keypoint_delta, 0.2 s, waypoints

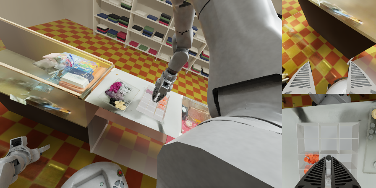R 255 539 504, 0 100 0, -93 0 36, 15. L -392 832 212, -24 87 42, 88 1 48, 119. Base. Head -34 51. Camera 586, 20 70 69, 96 -27 0

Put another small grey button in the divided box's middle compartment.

R499502501495499501504499498 L500500500500500500500500500 B500500500 E500499
